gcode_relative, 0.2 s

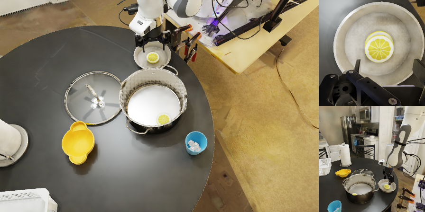R 334 24 74, -2 1 -100, -81 59 2, 82. Camera 768 547 904, -29 -33 -90, -74 67 0

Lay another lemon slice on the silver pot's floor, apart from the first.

G91 G1 X-1.4 Y-1.6 Z-3.0 A-0.1 B-0.2 C-0.5 S81.6
